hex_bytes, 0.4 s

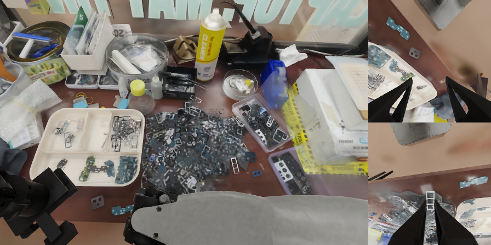R -27 538 42, 4 99 15, -98 1 18, 16. L -259 499 42, 0 100 1, -67 1 -74, 72. Camera 586, 4 89 45, 100 -5 0

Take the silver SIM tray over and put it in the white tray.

7F77D97CC6D57F6825FED87079E7CE83E9377CA2F4
